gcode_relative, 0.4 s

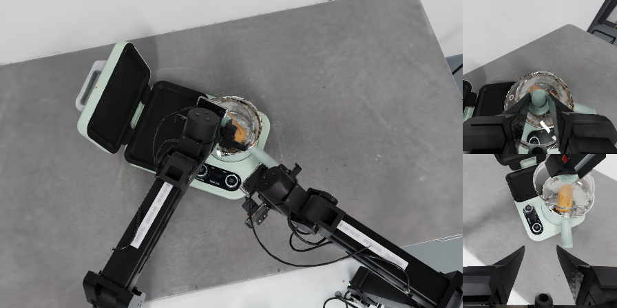R 282 -83 187, 43 30 -85, 58 -81 1, 61. L 456 -34 215, 59 -45 -68, -60 -80 0, 30. Camera 123 12 1120, 26 -5 -96, -20 -98 0

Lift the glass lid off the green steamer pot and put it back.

T1 G91 G1 X0.0 Y0.0 Z0.0 A0.0 B0.0 C0.0 S61.7
T2 G91 G1 X-39.3 Y98.2 Z7.7 A0.0 B0.2 C-0.1 S0.0
